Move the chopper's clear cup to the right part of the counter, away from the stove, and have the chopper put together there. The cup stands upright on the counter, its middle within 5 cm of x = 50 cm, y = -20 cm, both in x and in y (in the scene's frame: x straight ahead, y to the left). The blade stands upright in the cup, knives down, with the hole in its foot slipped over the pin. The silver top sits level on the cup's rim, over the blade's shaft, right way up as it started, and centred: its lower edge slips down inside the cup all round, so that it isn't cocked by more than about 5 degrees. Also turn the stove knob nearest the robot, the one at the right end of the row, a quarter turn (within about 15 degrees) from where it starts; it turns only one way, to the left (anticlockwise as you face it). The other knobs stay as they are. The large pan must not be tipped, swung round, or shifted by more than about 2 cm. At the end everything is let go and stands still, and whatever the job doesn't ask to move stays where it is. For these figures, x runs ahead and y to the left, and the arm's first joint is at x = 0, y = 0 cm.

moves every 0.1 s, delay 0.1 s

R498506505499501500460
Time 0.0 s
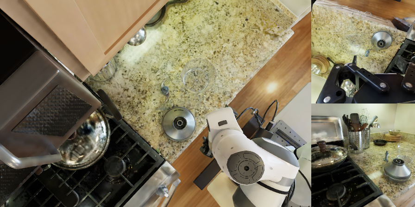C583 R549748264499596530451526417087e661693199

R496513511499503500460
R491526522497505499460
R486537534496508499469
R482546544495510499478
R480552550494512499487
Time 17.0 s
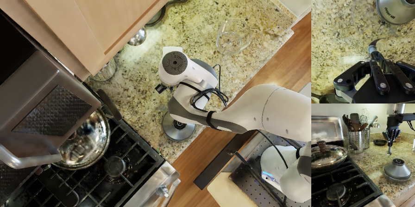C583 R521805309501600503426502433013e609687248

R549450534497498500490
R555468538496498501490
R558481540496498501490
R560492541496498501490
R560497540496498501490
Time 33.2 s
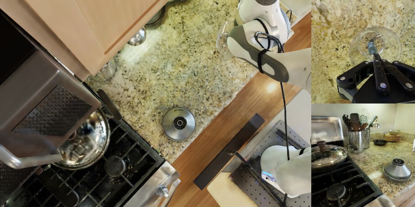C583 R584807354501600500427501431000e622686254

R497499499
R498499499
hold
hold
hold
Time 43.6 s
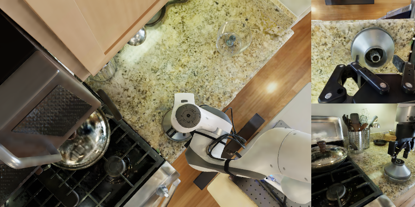C583 R530815269502600500428501431078e619682230

R497506501
R497506501
R498506500
R499505500
R500503500
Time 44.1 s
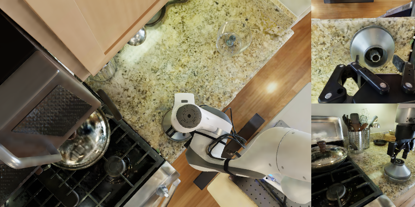C583 R529816269500600500427500431078e618682231

hold
hold
hold
hold
R500499500500500500460
R500499500500500500460
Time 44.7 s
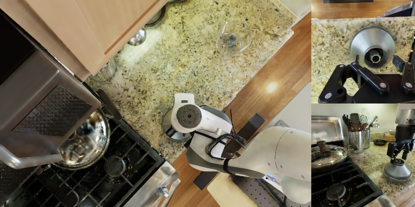C583 R529817269500600500427500432077e618683231

R500499500500500500460
R500499500500500500460
R500499500500500500460
R500499500500500500460
R500499500500500500460
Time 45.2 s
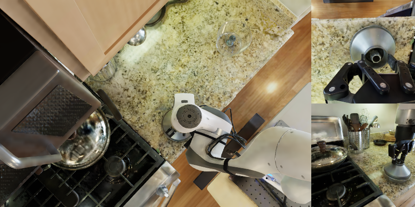C583 R529817269500600500427500432056e618682231

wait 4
R502489503
R504480507
R508460514
R512443519
R516431525
R520427529
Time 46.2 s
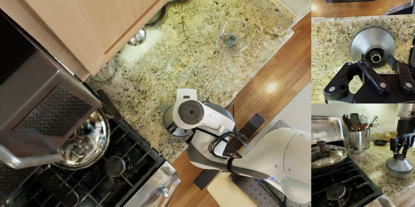C583 R531808274501600502426502432056e622682228

R525432535497498500490
R528440540497498501490
R531454547496498501490
R533465552496498501490
R535478556496498500490
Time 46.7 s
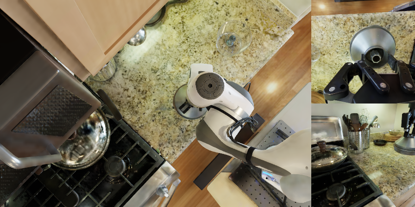C583 R541787291500600503426502433056e632682221

R536486559497498499490
R536492561497497499490
R534496562497497499490
R533499564497497499490
R533500565497497499490
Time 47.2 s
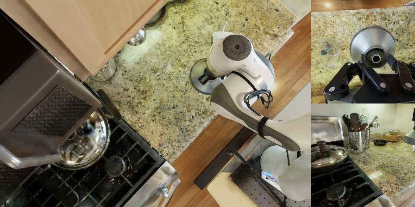C583 R556783313499600502425501434056e632682224

R532501567497497499490
R532502568497497499490
R530505566498497499490
R528508563498497499490
R520508551498497499490
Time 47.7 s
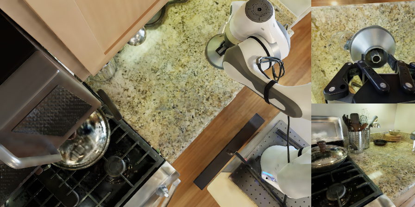C583 R571783336500600502425501434056e629682235

R514508541498497499490
R505505527499496499490
R500502516499496499490
R498500509499497500490
R498498506
